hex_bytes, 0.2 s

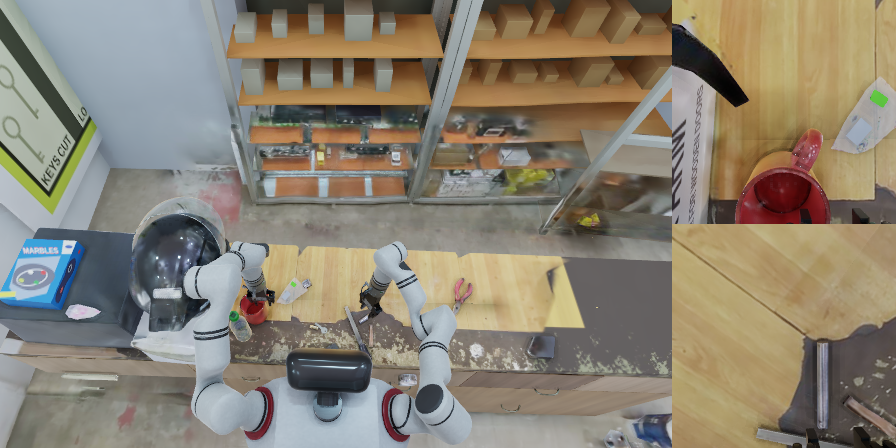R 120 1264 494, -14 99 -10, 58 0 -81, 33. L -224 1227 506, 0 100 0, 100 0 -2, 37. Camera 1342, 1 83 55, 100 -1 0

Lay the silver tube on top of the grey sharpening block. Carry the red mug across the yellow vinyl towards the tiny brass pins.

83D7FE84C8047FE80A7B47FF80486A8037F67FD8D6
